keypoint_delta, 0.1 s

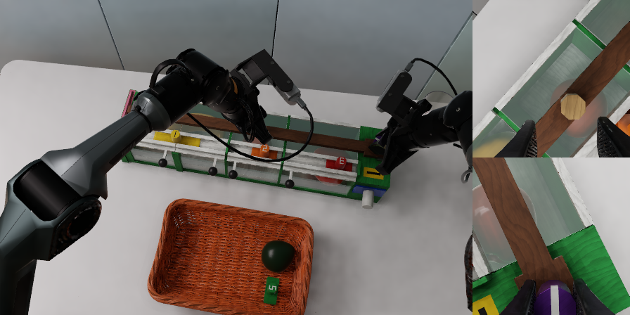R 271 815 399, -34 91 25, 58 -1 81, 22. L 27 772 435, 30 93 23, 57 2 -82, 33. Camera 939, 0 91 41, 100 0 0

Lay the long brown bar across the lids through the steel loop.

R500500500490500487510500513 L500500500502500496497500504
